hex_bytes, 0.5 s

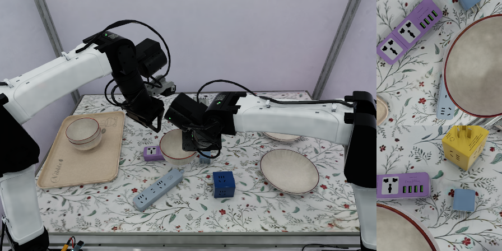R 16 493 481, -10 80 60, 99 8 6, 7. L -110 429 483, 19 98 11, 78 -8 -62, 39. Camera 654, -2 66 75, 100 2 0

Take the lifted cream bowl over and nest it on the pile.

8098018007F980F809FFF8D184E91189B87684C922
